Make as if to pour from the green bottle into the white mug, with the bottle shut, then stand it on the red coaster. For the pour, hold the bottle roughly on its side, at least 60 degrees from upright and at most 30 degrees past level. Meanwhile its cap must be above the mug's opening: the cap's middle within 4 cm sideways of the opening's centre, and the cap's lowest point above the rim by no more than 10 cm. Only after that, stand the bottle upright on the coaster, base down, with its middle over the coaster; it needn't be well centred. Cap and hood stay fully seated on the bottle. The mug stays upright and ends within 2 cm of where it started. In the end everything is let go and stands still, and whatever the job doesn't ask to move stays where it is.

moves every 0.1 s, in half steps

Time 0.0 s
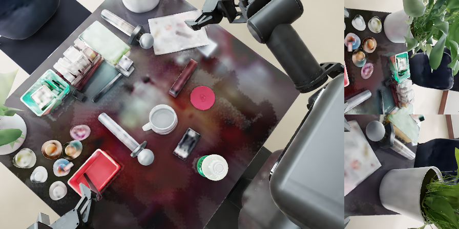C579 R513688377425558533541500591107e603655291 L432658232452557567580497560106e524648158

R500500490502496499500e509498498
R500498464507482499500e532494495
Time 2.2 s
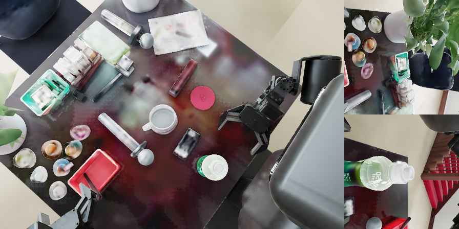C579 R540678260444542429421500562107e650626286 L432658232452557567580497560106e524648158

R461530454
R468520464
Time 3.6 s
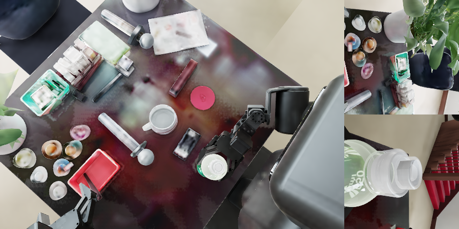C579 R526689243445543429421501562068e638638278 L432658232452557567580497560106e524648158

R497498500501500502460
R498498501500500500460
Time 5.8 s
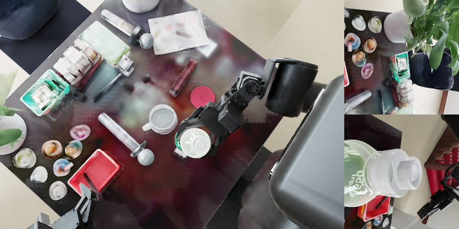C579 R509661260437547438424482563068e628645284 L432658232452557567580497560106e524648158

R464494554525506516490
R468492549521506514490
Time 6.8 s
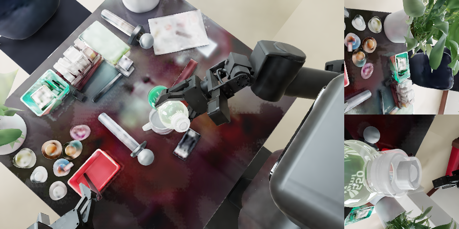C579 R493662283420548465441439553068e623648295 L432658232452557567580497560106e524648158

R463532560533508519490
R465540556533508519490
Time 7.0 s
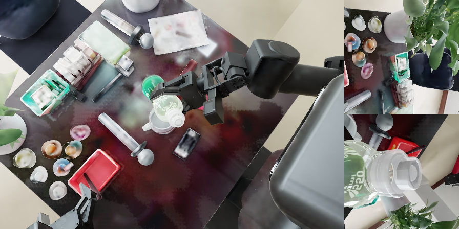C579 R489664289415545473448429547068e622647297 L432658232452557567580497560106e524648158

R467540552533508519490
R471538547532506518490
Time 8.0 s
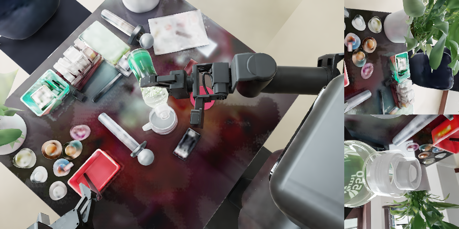C579 R479675304403526499474404512068e618649300 L432658232452557567580497560106e524648158

R495514509512504508490
R493514508511504507490
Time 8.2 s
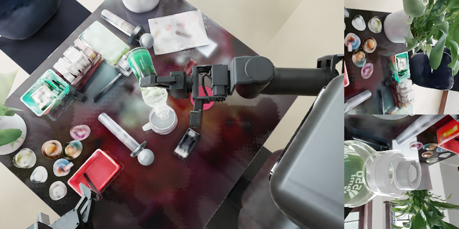C579 R479677305403523502477403508068e617649300 L432658232452557567580497560106e524648158

R495510507508502504490
R495510507509502505490
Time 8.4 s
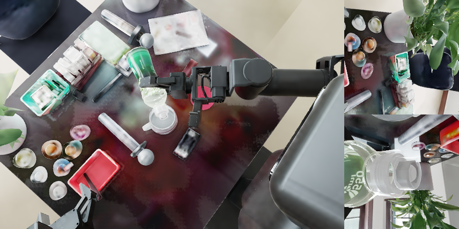C579 R478677305402521503479402505068e617649300 L432658232452557567580497560106e524648158

R495510509511502507490
R498512504505502503490
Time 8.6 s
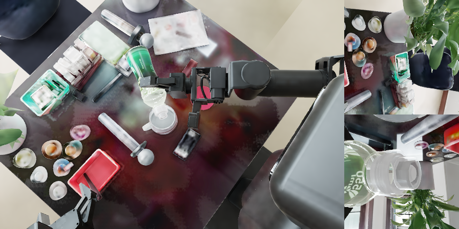C579 R478678306402519504481402502068e616649299 L432658232452557567580497560106e524648158

R498504501
hold
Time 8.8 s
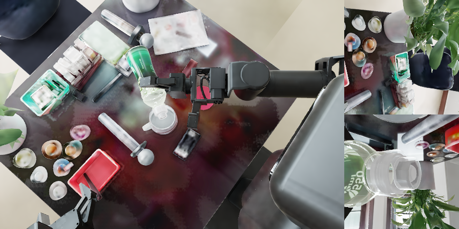C579 R478679306402519504481402502068e616650299 L432658232452557567580497560106e524648158

hold
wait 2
R504502502496500498490
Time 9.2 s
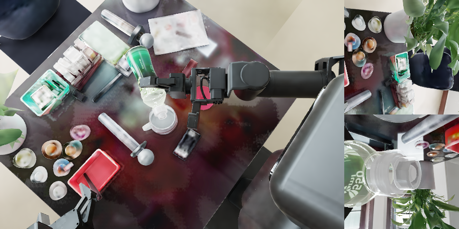C579 R478679306402519504481402502068e616650299 L432658232452557567580497560106e524648158

R508504501489502496490
R520498502478502492490
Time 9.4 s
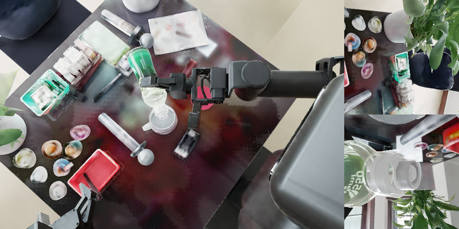C579 R479679306402521504479403508068e617649299 L432658232452557567580497560106e524648158

R527494502470502491490
R534482504467504491490
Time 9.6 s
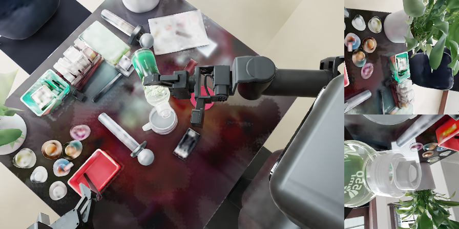C579 R482679306403525502475405520068e619648299 L432658232452557567580497560106e524648158

R540474502466504489490
R545466502466504489490
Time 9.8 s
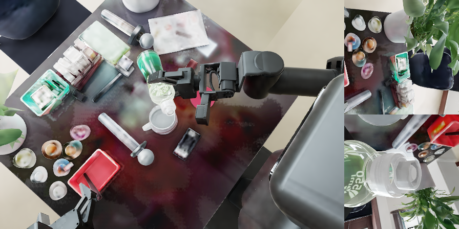C579 R486676306405530499472410533068e623647298 L432658232452557567580497560106e524648158

R547466504466504489490
R551468503464504490490
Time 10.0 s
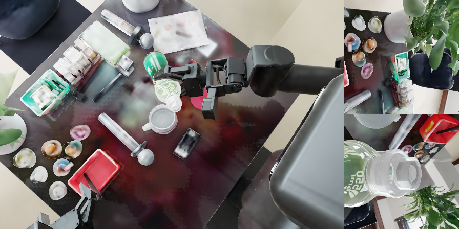C579 R490673306406533496469416545068e627645297 L432658232452557567580497560106e524648158

R552470502464504490490
R555474502466504489490
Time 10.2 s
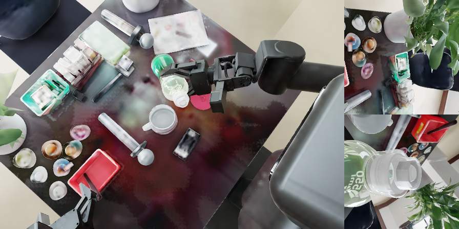C579 R496670305407536493466424556068e632642296 L432658232452557567580497560106e524648158

R555474502466504489490
R557478503464504488490
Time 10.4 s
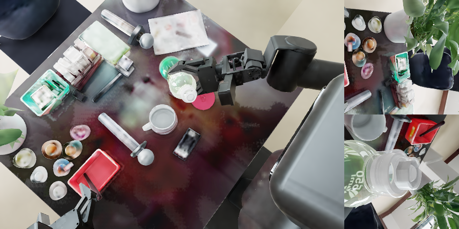C579 R501668305409539489464434566068e636639294 L432658232452557567580497560106e524648158

R554482503464504488490
R554484503466504489490
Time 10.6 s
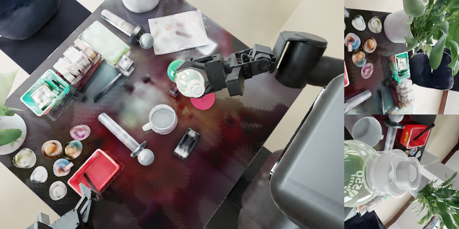C579 R506666305410541485462445575068e639637292 L432658232452557567580497560106e524648158

R551486503466504489490
R549492504464506488490
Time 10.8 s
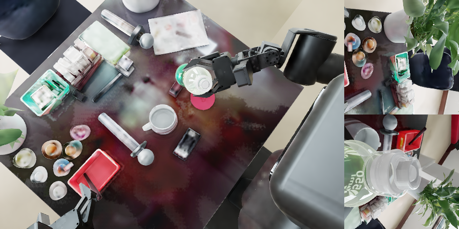C579 R511665305412543480461457582068e642634290 L432658232452557567580497560106e524648158

R547494504464506488490
R541502503466504489490
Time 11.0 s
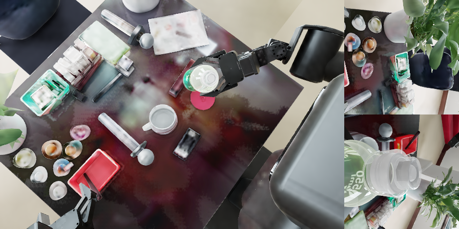C579 R516665305413544476461471587068e644632288 L432658232452557567580497560106e524648158

R535510502466504489490
R528530503466504489490
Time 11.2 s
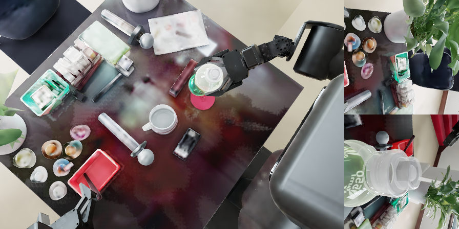C579 R519666305415543471461484591068e645632287 L432658232452557567580497560106e524648158

R522544502468504489490
R514560504478504492490
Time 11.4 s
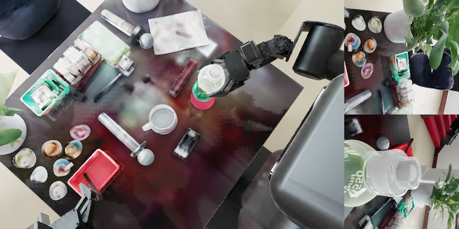C579 R521672305416543468462494592068e644633286 L432658232452557567580497560106e524648158

R507558505486502496490
R503552500490502498490
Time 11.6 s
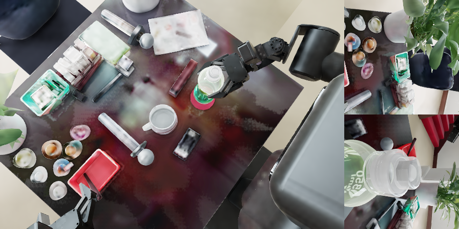C579 R522677306416543467462499593068e643634285 L432658232452557567580497560106e524648158

R500526500
R499522498
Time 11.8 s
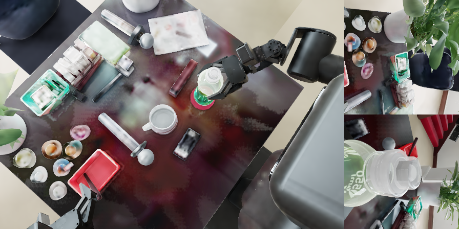C579 R522680305416543466463500593068e642635285 L432658232452557567580497560106e524648158

R497524500
R500528500
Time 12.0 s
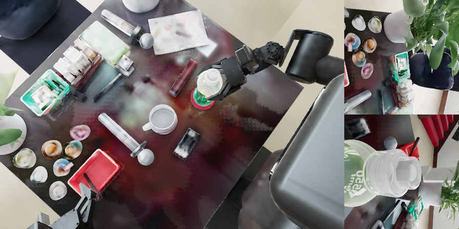C579 R522683305416543466463500593068e642635285 L432658232452557567580497560106e524648158

R498520501
R498516501
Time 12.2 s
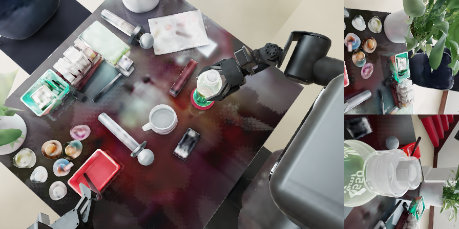C579 R522685306416543466463500593068e641636285 L432658232452557567580497560106e524648158

R500514500
R500510500
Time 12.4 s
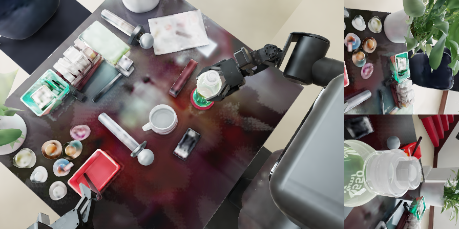C579 R522686306416543466463500593068e641636285 L432658232452557567580497560106e524648158

R500510500
R497512500
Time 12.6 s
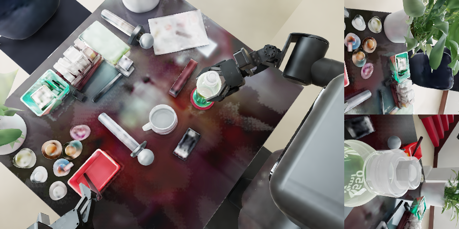C579 R522687306416543466463500593068e640636285 L432658232452557567580497560106e524648158

R499512498
R500504500
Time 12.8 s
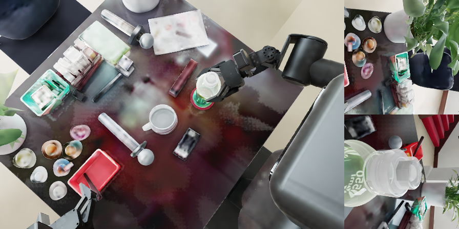C579 R522688305416543466463500593068e640637285 L432658232452557567580497560106e524648158

R500500500
hold
hold
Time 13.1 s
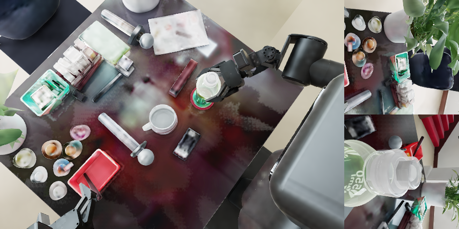C579 R522688305416543466463500593068e640637285 L432658232452557567580497560106e524648158

R500500500500500500540
R500500500500500500540
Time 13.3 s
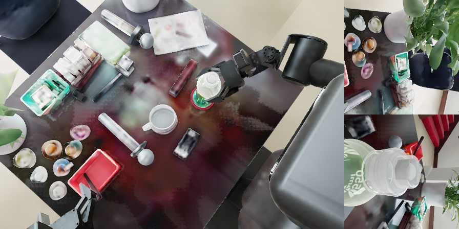C579 R522688305416543466463500593080e640637285 L432658232452557567580497560106e524648158

R500500500500500500536
R500500500500500500517
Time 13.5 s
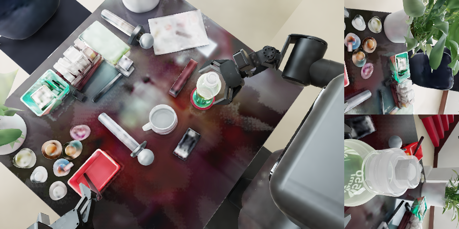C579 R522688305416543466463500593106e640637285 L432658232452557567580497560106e524648158

hold
hold
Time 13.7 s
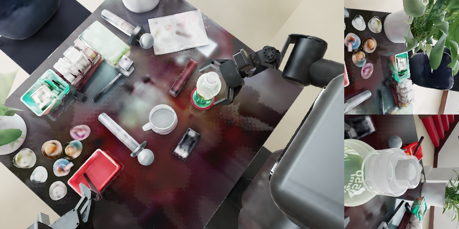C579 R522688305416543466463500593107e640637285 L432658232452557567580497560106e524648158

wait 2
R509492505
R520482509
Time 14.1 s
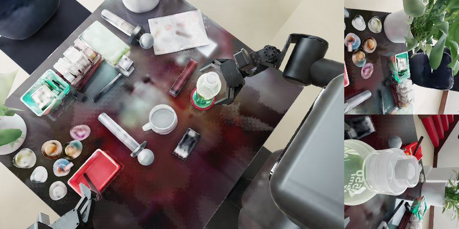C579 R523687306416543467463500593107e641636285 L432658232452557567580497560106e524648158

R542462517
R559448522
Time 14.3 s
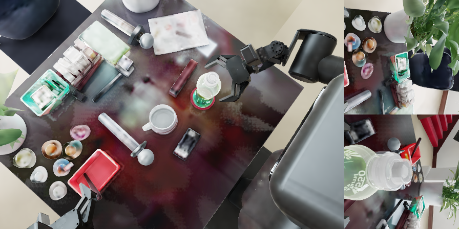C579 R527683308416542466463500593107e644633284 L432658232452557567580497560106e524648158

R565442527
R567442526
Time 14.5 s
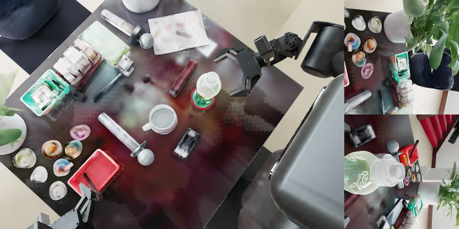C579 R534677310416542466463500593107e648628283 L432658232452557567580497560106e524648158

R552458520
R537472514
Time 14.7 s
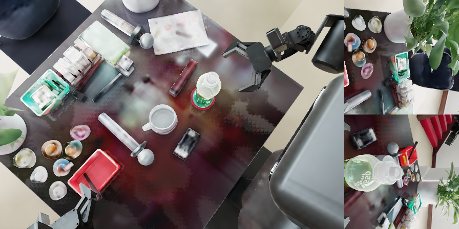C579 R538673312416543466463500593107e651624282 L432658232452557567580497560106e524648158

R518486506
R505494503
